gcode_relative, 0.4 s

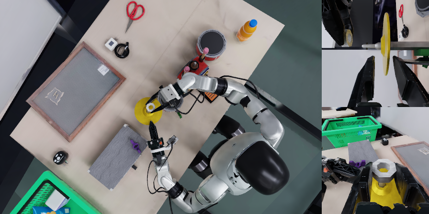R 352 119 237, 14 96 -24, 99 -14 0, 32. L 308 158 164, 89 -46 1, 1 -1 -100, 25. Camera 257 149 1194, 7 -6 -100, -66 -75 0

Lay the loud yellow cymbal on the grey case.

T1 G91 G1 X-21.3 Y-57.6 Z-18.3 A4.4 B-1.2 C-10.5 S0.0
T2 G91 G1 X-0.9 Y-0.1 Z-0.8 A0.3 B-0.2 C0.1 S0.0
